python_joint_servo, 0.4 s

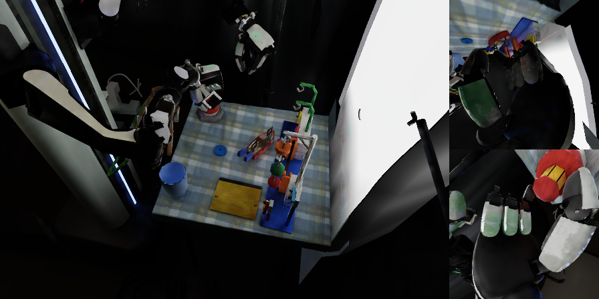R joints -20 -109 54 -69 -26 -32, 283 196 59, -16 6 -98, -26 -97 -1, 53, tips 48 117 70, 59 45 83, 27 85 -4, 45 78 -12, 57 81 -32. L joints 44 -30 66 50 -31 -26, 397 282 149, -24 -79 -57, 97 -23 -9, 11, tips 38 -92 71, 40 -59 75, 18 -76 6, 34 -76 -8, 48 -75 -21. Camera 505 -573 815, -13 59 -79, 98 21 0
right.servo_j([-0.349, -1.896, 0.942, -1.201, -0.462, -0.553])
right.gripper.move(0.053)
right.move_thumb(0.048, 0.117, 0.070)
right.move_index(0.059, 0.045, 0.083)
right.move_middle(0.027, 0.085, -0.004)
right.move_ring(0.045, 0.078, -0.012)
right.move_little(0.057, 0.081, -0.032)
left.servo_j([0.776, -0.518, 1.151, 0.880, -0.535, -0.452])
left.gripper.move(0.011)
left.move_thumb(0.038, -0.092, 0.071)
left.move_index(0.040, -0.059, 0.075)
left.move_middle(0.018, -0.076, 0.006)
left.move_ring(0.034, -0.076, -0.008)
left.move_little(0.048, -0.075, -0.021)

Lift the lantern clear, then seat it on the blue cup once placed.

right.servo_j([-0.356, -1.893, 0.944, -1.208, -0.456, -0.551])
right.gripper.move(0.019)
right.move_thumb(0.049, 0.107, 0.069)
right.move_index(0.059, 0.055, 0.080)
left.gripper.move(0.017)
